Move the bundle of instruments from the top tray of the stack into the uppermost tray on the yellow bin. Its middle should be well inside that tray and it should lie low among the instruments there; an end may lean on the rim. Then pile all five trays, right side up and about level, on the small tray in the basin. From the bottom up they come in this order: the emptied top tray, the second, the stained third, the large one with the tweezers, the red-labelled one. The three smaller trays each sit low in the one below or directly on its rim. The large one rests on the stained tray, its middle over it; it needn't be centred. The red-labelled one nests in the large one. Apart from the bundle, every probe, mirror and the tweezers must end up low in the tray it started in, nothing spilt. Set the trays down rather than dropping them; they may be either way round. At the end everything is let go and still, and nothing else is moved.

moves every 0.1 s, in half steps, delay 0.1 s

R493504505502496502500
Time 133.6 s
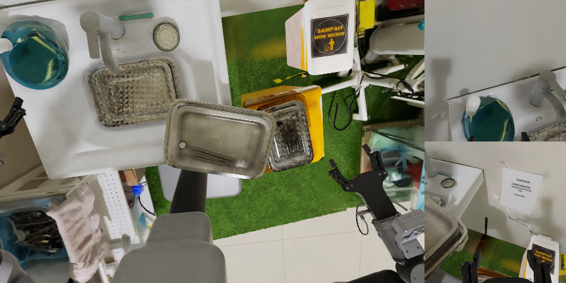C609 R578631195463557573590501544071e573624078 L385635229514561578599499484071e361624104

R488510512506490503500
R473518523511480506460e516486503
R462524531515474507460e523482506
R446538539519466506461
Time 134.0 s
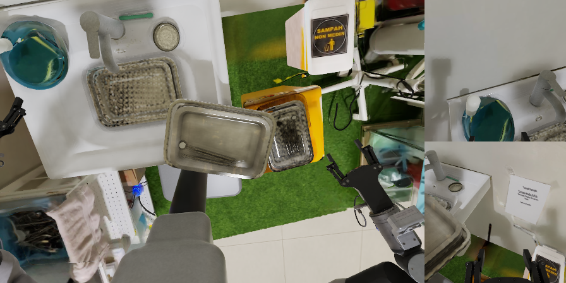C609 R574633198455551573585499553049e575624080 L385635229514561578599499484071e361624104

R432540546525460507480
R419536552530460504491
R410532556535460498500e537504554
R401524553538464491500e535500551
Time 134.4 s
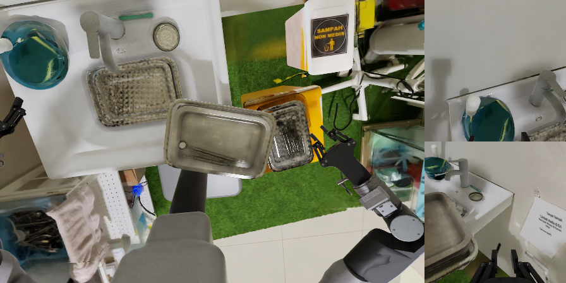C609 R559640208435536567567487573020e579626087 L385635229514561578599499484071e361624104

R398524546539466485500
R393512539545470478500
R392502535549474475500
R390492522552472471500
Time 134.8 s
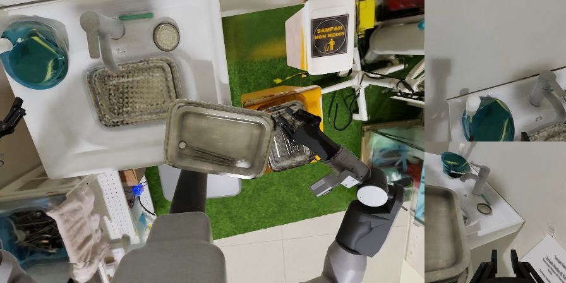C609 R542644216426528561549461578020e584628096 L385635229514561578599499484071e361624104

R393490517551472467500
R399486508552472463500
R404482500554470461500
R414484494552466459500
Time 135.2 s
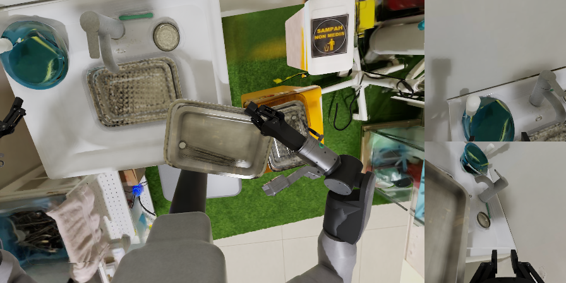C609 R519643220421526555516421560020e583633105 L385635229514561578599499484071e361624104

R421484489549464456500
R430486485547460456500
R434486482545458455500
R442490481541456453500
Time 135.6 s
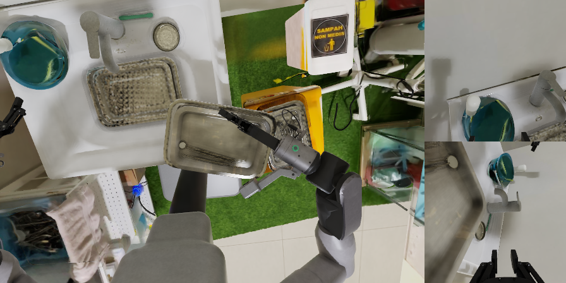C609 R506642217417533545480408533020e584634113 L385635229514561578599499484071e361624104

R448490476537452452500
R458494476533450451500
R462496477532448449500
R465496479530448451500
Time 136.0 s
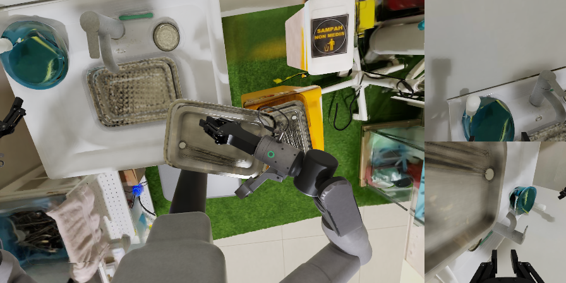C609 R494643211421555526442419492020e589628131 L385635229514561578599499484071e361624104

R469494480527450452500
R471496480525450454500e489444612
R473496481523450453500e481436612
R479498482519452453500
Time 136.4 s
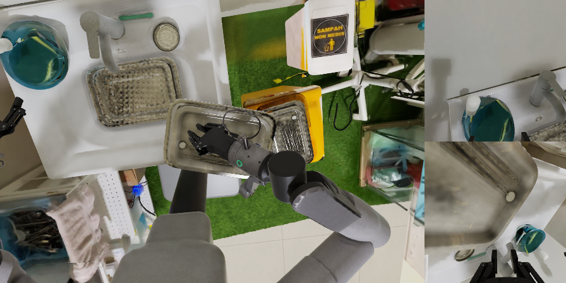C609 R488644205437577510428447456020e587619152 L385635229514561578599499484071e361624104

R477496481517454454500
R477500480514454456500
R480502478512456457500
R488504479512458457500
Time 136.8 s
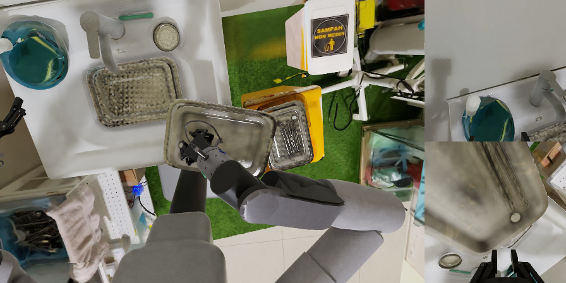C609 R484646199463593500434474430020e579604173 L385635229514561578599499484071e361624104

R488504479510458457500
R488506477508460457500
R490508480508462459500
R492508480506468467500
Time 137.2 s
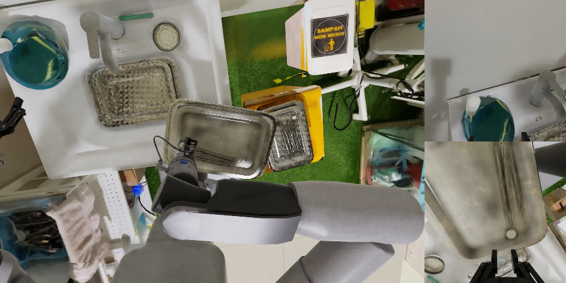C609 R482649192491600498452494412020e565581186 L385635229514561578599499484071e361624104

R493506484504472470500e381306482
R497504493502480478500e396326468
R507500503504484478500e407356462
R514496513505490485500e440412471
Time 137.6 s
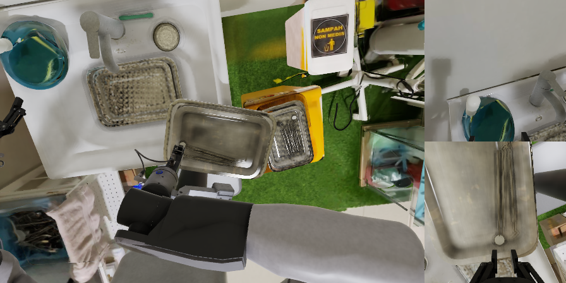C609 R478651187504600498465499406020e550561188 L385635229514561578599499484071e361624104

R510494514505498493500
R503498507
hold
hold
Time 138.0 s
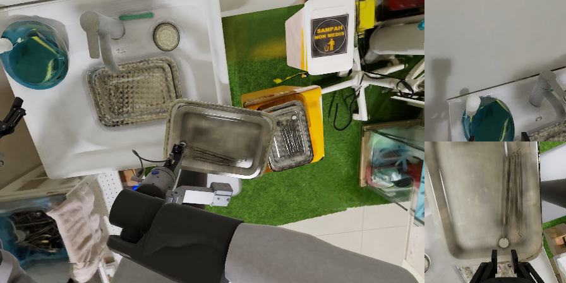C609 R480651188511599500469504405020e542550184 L385635229514561578599499484071e361624104

hold
R511506498
R520512492
R540524483
R551534477498498500500
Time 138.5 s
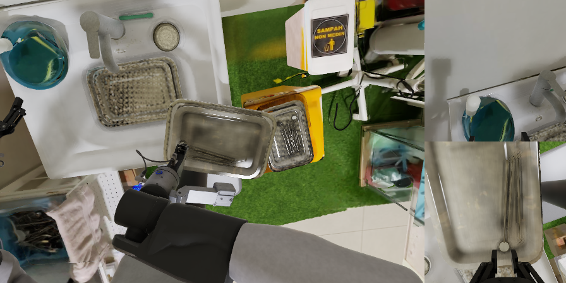C609 R483652188511599501469504405020e544550184 L385635229514561578599499484071e361624104

R549540475
R541542477e521504496
R525536484e500496498
R513530494
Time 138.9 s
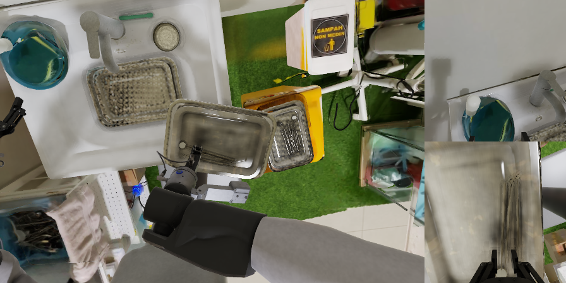C609 R491660184511599500469503405020e550553184 L385635229514561578599499484071e361624104

R504522499
R503516496
R500508498e485484495
Re483478493
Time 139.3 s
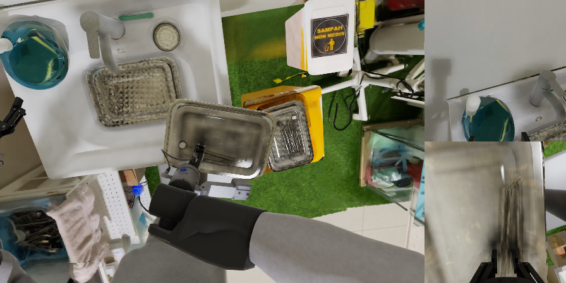C609 R492663184511599500469503405020e549553184 L385635229514561578599499484071e361624104

R502502500500498498481
R502502500500498500481
R502500500500500500489
R500500500500500500489
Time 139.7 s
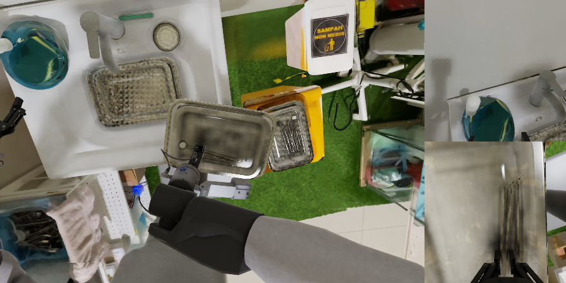C609 R492664184511599500470503405012e547551184 L385635229514561578599499484071e361624104

R500500498500500500489
R500490498
R500478498
R500454500
R500438502e507452465
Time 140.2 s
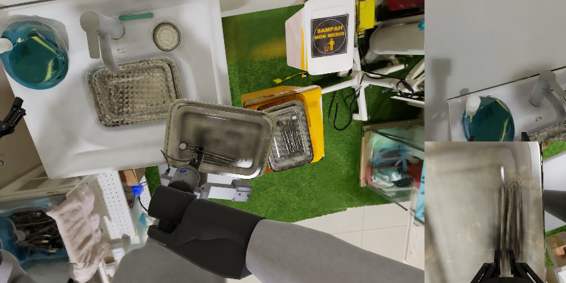C609 R492662183512599500470503405012e547550183 L385635229514561578599499484071e361624104

R497446504e502452466
R501460506
R504482501
R500492500
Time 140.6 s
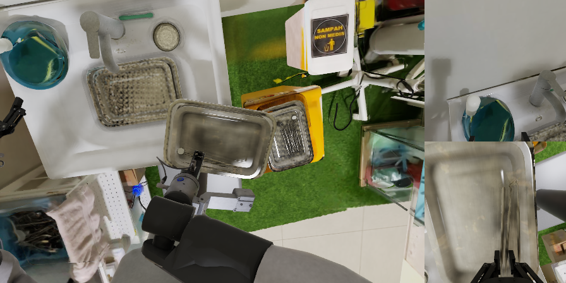C609 R492652184511599500470503405012e549542177 L385635229514561578599499484071e361624104

hold
hold
R502496502500496502490
R503494507501494504490
R506490513500488508490e537514497 Le483468491
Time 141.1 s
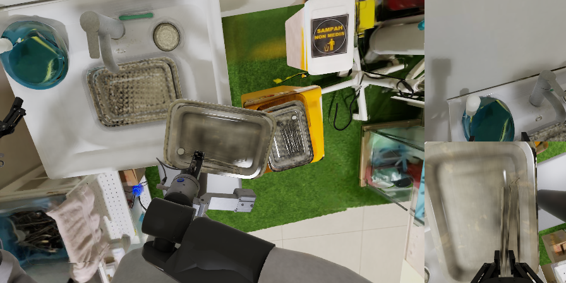C609 R492651184511599500471504404012e550542177 L385635229514561578599499484071e361624104

R507484520500484510490e550520493 Le478456488
R511478528501480514490 L496504497
R514476533501476518490 L498504498
R519474538501474518490e571520468 Le487468494
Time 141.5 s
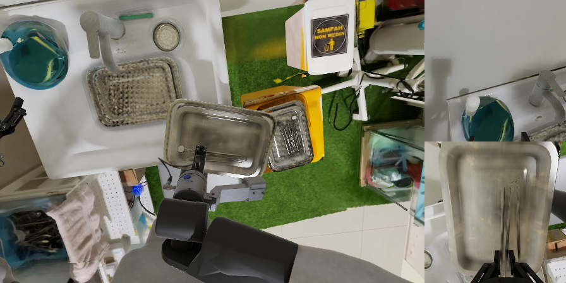C609 R493648189504600503483504402012e559546176 L386635229514560578599499483071e358619103

R521474542500474520490e559500456 Le483462493
R525476549500474520490 L496502499
R530476558500478520490
R533482563500482520490
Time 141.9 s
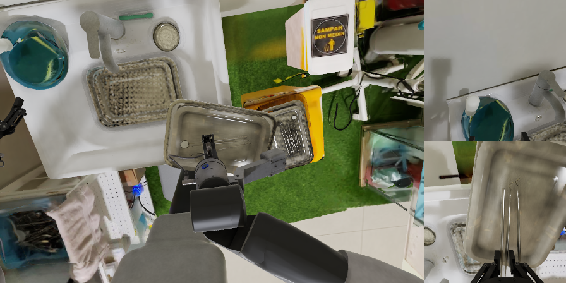C609 R497643198487599502506502400012e572548168 L386635229514560578599499483071e356614102

R538488568498484520490 Le491476496
R542500569495490517490e541552498 L508502501504504499500e492476490
R546508572493496517490e535558509 L514508499506508501500
R545524563487506516490 L539516499512516500461
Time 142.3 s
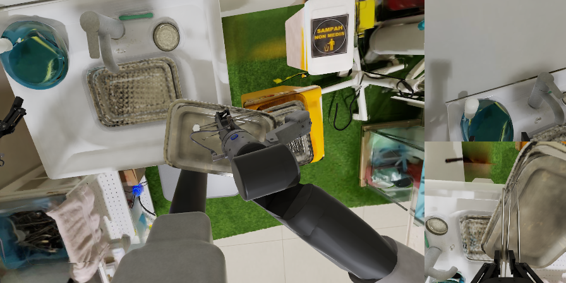C609 R505641212475597498517502402012e579553165 L387634229515559580598500482071e355612101

R551534564486514510490 L557516502518522501461
R557552555483524503490 L581526501524530504472
R560562550480530498490 L597530504529534507491
R560574536477538492490e494548531 L608538498528540515500
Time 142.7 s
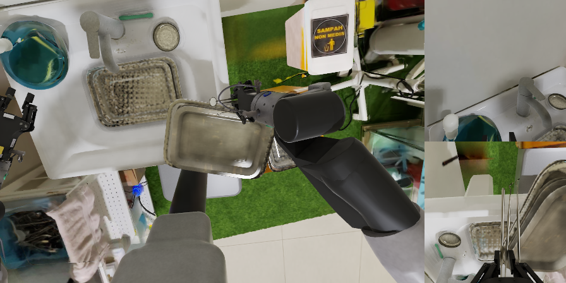C609 R513646223468594492509495401012e580559168 L396636231525547584595506468033e356612098

R562582530478546488490e497554528 L609538496528542524500
R557590513478550488490 L601532490527544531500
R560592505478550486490 L598530488522546537500
R559596491479548482490 L588520484519550542500
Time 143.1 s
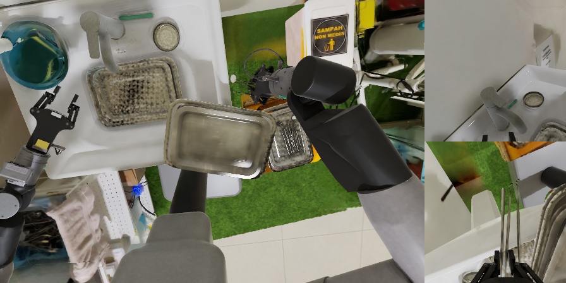C609 R526663229472595487473479406012e579569173 L420643230546536581575534443032e354610104

R560598485479548480490e506560509 L581514482518552544500
R558598472481546480490e514564501 L569508480516554546500
R555598468485546483490 L565508478514556547500
R555596455487540483490 L559502478512558547500
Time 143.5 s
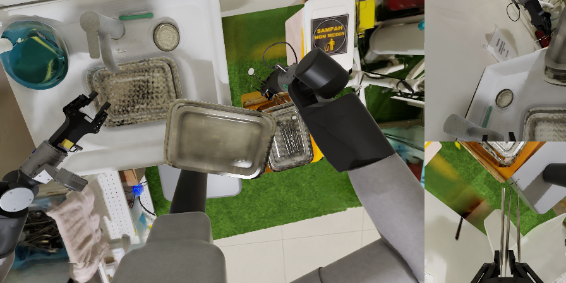C609 R538681227480597484440475424012e580579175 L436648225562546564532560426032e354613113

R556592451489536484490 L557500478509558549500
R555590443492532486490 L553496479509558549500
R554588439492530486490 L553494477509558549500
R552584430494526487490e519528477 L551494477507556548500
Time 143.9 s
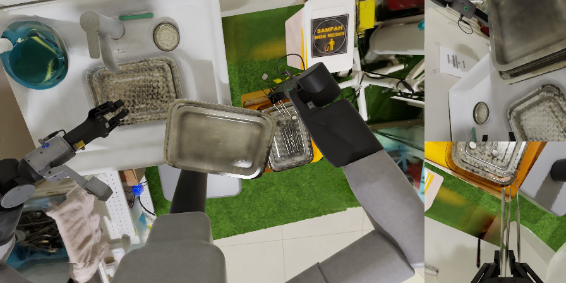C609 R549699219487598483420479444012e584589172 L446651218563567539476564427032e358617127

R550582430496522489490e517522477 L551494477506556546500
R555578425496516489490 L551494477506556546500
R554578418498516489490 L549496475504554545500e531426618
R551576414500514490490 L550496473502554545500e523366618
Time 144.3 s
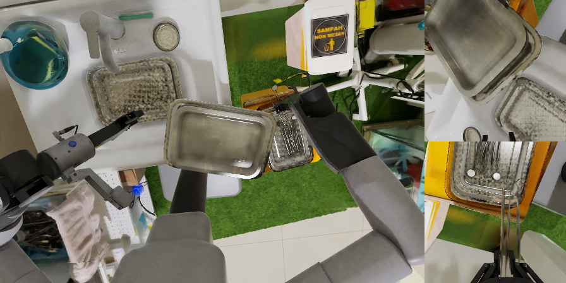C609 R559715207492598484411486456012e588594167 L456652212548586518431550447032e366616147

R549572411500510490490 L535498476505552550500
R547568409501508492490 L535498474505552550500
R548566407501506492490 L538500469503552549500e595344593
R548562405501504492490 L538500470503548547500
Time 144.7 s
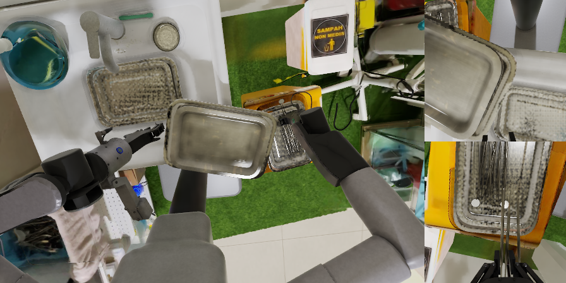C609 R569729192498599488408493463012e592598160 L465652204523597503405523479032e376590168

R544558408503504493490 L538500472504546545500
R537548419503502494490 L535502474501538539500e626394536
R532538429501500496490 L528500479502530533500e615410517
R521526451e509512475 L516498489504520523500
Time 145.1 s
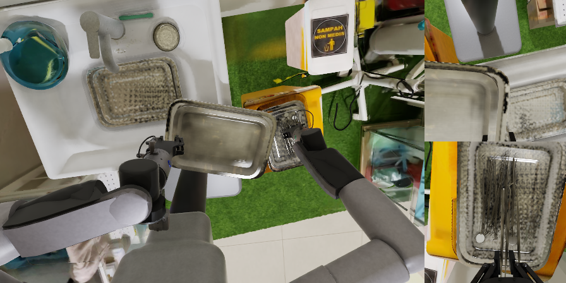C609 R576739177501600491407498464012e594601155 L472653197495600500400495508032e398568179

R515518462500500498490e508510479 L514500492501514514500
R508508481 L507500495501506506500e529474497
R504502489 Le515478495
R501500494 L495498503
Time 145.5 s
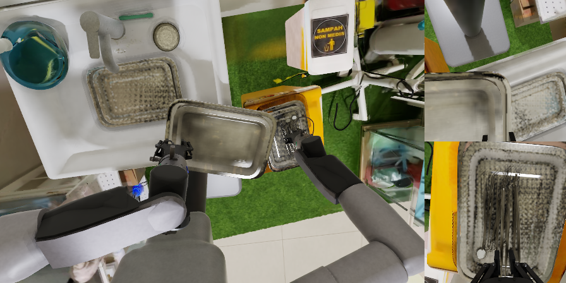C609 R579742172502600492406499465012e595602152 L475653196487599502402487516032e409561180

R501502496
R501502496
hold
hold
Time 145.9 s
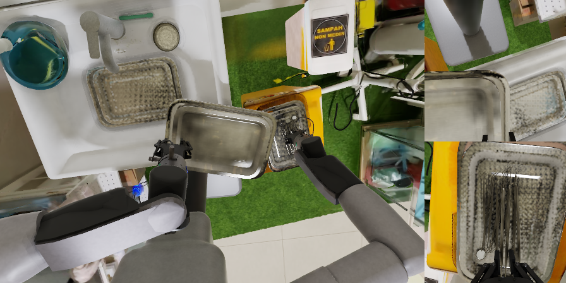C609 R579742172502600492407499464012e595603152 L474653196487599502402487516032e409559180

hold
R497508495
R494518491
R487534483
R482548478498498500490
R482548478
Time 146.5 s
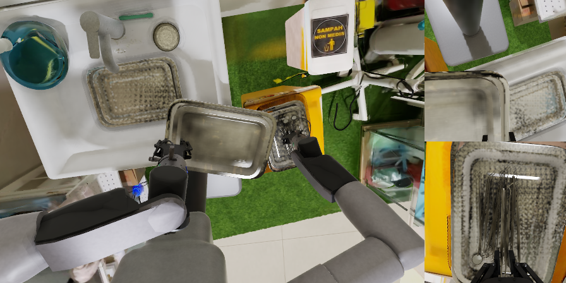C609 R577747170502600493407500464012e593605154 L474653196487599502402486516032e409559180

R487544481
R496532489
R499522494
R500510498
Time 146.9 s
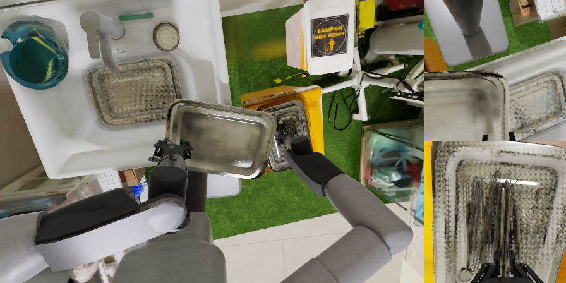C609 R575754167503600492407499463012e590611156 L474653196487599502402486516032e409559180

R498504500
R498502500500500500514
R500502502500500500509
R500500502500500500507
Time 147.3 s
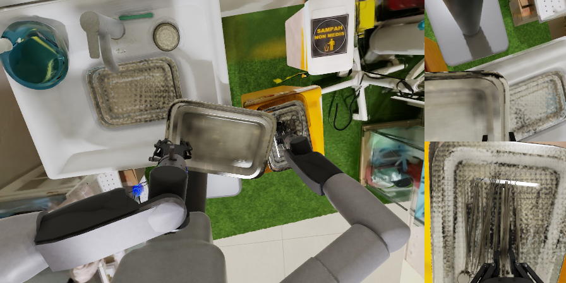C609 R575755167503600491407499463013e589612157 L474653196487599502402486516032e409559180

hold
hold
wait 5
R500492500
R500484500
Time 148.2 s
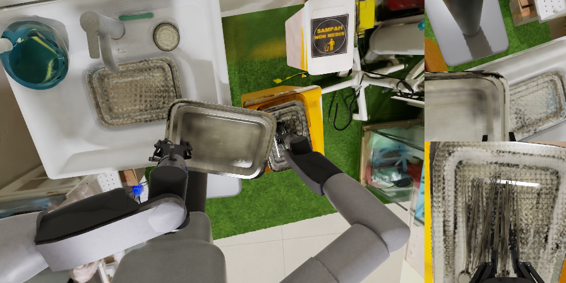C609 R575755167503600491407499463021e589612157 L474653196487599502402486516032e409559180

R509462504
R515444507
R526422511
R534408514
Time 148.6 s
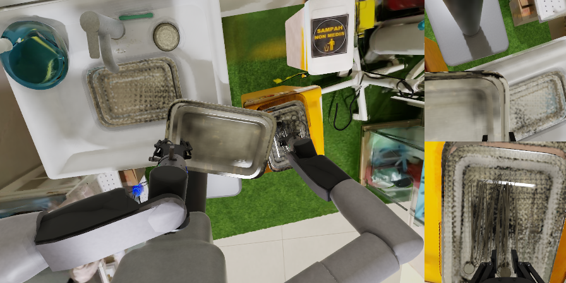C609 R576747167503600491407499463021e593605153 L474653196487599502402486516032e409559180

R537406517
R535410519
R525434519
R517456517
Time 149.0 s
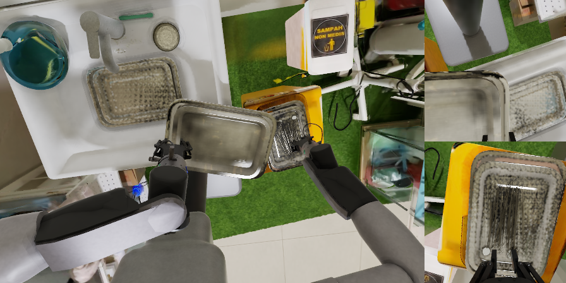C609 R583730169503599490407499463021e600594142 L474653196487599502402486516032e409559180

R506478509
R503492505
hold
hold
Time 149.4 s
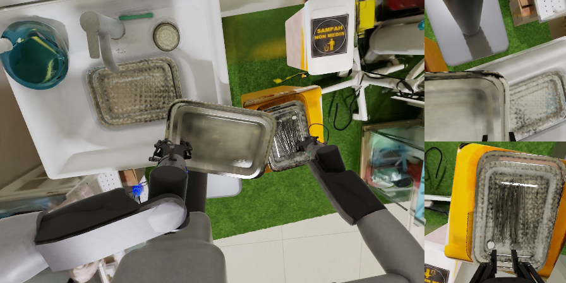C609 R585726170503600491407499463021e601592138 L474653196487599502402486516032e409559180

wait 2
L500512500
L500522500502502498500
L498532500504500499500e517482495
L498536498e526474493
L493528503
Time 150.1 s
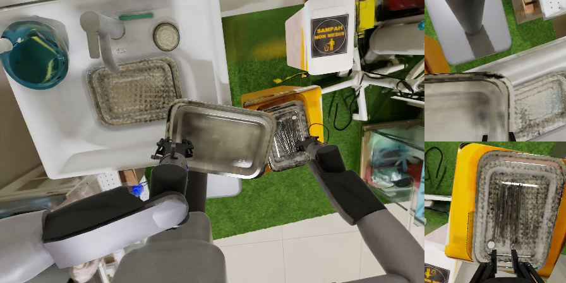C609 R585725170503600491407499463021e601592138 L475657196488599504402488516032e410559180

L495524503
L498514502e517486495
L500508500e518480493
L497500506502500502468
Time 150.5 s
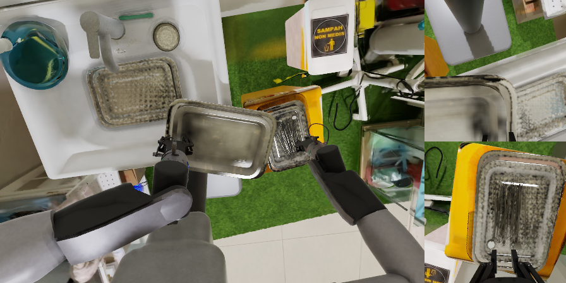C609 R585725170503600491407499463021e601592138 L475661196488599504402487516032e414556179

L499500504502500500468
L500498502502500500478
L500498502500500500478
L500500502500500500478
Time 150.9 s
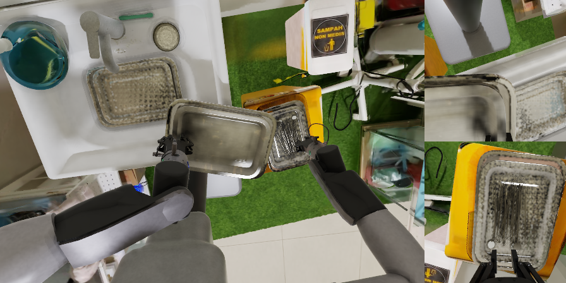C609 R585725170503600491407499463021e601592138 L474661196487599505402487516023e415555178

L500490502502500502490
L498480502501500504490
L500470502501500506490
L502466502501500506490e519466483
